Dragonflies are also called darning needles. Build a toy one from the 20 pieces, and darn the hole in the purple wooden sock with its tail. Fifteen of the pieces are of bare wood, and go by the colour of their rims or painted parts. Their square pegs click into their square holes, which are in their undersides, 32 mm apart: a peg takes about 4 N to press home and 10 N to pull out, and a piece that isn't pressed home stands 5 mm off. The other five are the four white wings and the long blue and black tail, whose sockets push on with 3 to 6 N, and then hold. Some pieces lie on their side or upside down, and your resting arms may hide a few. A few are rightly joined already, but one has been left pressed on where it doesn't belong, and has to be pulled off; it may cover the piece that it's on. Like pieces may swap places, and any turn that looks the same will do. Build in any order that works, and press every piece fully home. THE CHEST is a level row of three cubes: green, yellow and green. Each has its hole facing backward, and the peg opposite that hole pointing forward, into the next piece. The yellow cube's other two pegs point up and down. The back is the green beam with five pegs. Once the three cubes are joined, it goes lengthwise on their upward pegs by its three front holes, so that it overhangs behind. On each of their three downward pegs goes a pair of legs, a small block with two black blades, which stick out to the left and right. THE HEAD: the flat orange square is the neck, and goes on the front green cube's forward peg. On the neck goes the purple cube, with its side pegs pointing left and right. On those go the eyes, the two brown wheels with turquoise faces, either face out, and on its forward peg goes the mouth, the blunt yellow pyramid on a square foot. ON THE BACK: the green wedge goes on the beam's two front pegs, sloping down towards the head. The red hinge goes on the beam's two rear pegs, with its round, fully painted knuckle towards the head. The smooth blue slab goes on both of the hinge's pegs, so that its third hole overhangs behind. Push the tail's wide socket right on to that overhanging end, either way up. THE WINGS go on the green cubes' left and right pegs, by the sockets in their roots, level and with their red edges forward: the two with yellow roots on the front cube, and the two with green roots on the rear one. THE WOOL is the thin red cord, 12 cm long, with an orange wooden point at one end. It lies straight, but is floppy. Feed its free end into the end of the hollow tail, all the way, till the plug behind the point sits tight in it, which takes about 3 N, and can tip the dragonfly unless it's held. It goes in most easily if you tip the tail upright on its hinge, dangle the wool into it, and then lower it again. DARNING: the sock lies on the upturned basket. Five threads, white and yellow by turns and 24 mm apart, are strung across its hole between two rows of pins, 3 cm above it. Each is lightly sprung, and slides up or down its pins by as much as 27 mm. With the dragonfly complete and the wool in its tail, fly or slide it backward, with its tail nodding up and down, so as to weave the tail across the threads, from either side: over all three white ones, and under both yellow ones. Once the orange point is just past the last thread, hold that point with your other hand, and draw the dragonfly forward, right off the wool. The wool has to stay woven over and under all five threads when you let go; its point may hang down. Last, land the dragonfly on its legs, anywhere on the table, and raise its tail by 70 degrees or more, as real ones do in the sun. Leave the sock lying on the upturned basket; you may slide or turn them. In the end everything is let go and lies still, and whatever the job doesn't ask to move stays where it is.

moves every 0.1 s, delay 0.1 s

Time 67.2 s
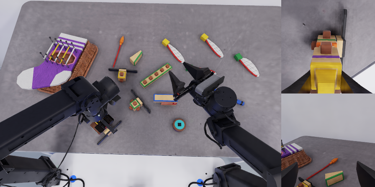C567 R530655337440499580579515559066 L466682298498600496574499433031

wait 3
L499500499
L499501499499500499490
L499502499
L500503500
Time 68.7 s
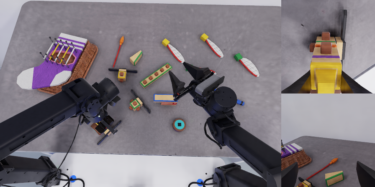C567 R530655337440499580579515559066 L466685298499600496575498434031

L499503499
L499506499
L499506499499500501490
L498505498
L498505498498500502490
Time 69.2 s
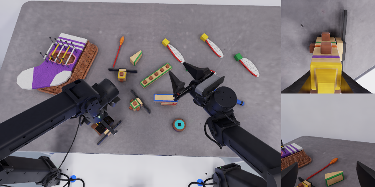C567 R530655337440499580579515559066 L466686298499600496575498433031

L498505498498500502490
L497505497498500502490
L497506497497500502490
L496507496497500503490
L496508496497500503490
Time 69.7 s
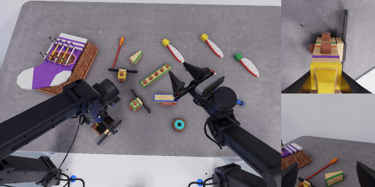C567 R530655337440499580579515559066 L466686298499600496575498433031

L495509495497500503490
L495509495497500503490
L495509495496500503490
L494510495496500504490
L494511494496501504490
L500500500500500500490
hold
L499502499
L499502499
R496504502499498498465 L499497499
R492508505499495495465 L499491499
R485516509497490490479 L499481499
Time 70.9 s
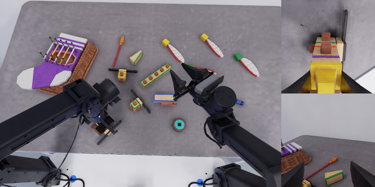C567 R529657339438502578578513562033 L466684298498600495575498434031

R481522510496485487500 L499474499
R476529512495482484500 L498476498
R473533513495479481500 L498481498
R472535514494478480500 L498487498
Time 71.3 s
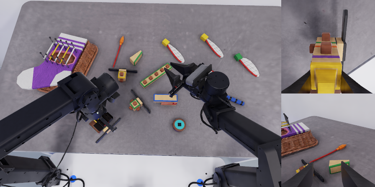C567 R522665345426518565567505574031 L466676298498600495575498434031

R472536512494478480500 L499491498
R471537511494478480500 L499495498
R472537510494477480500 L499498499
R473537510493477480500
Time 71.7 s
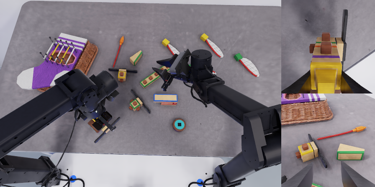C567 R512677353420542542545496589031 L466674298498600495575498433031

R473537509492477480500
R476534505493480483500
R481531503494482485500
R486524502495486488500
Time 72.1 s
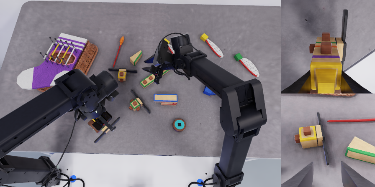C567 R503688359424562519521496598031 L466674298498600495575498433031

R490520501495489490500
R493514499496492493500
R495511497497495495500
R497507496498497497500
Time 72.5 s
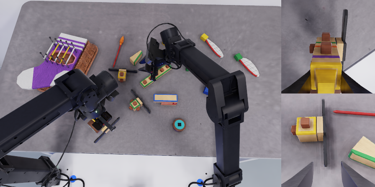C567 R500693361429570509511498599031 L466674298498600495575498433031

R498504497
R499503497
R499503497
R499503497
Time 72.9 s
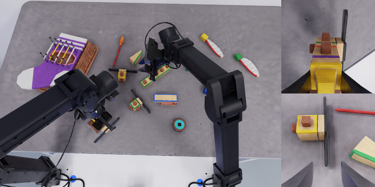C567 R500693361430571509510498599031 L466674298498600495575498433031

R499504497
R499503497
R498502498
R498502498
R499502498
R499502498
